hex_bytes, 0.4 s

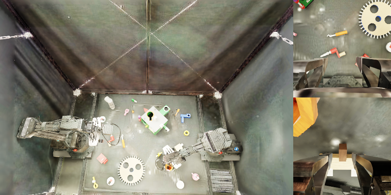R 211 1218 159, 37 90 22, -53 1 85, 33. L -249 977 233, 29 96 0, -1 0 -100, 51. Camera 1250, 1 90 44, 100 -1 0

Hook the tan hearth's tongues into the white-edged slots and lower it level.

81D8088307E88377F06FC80080080080080080021D
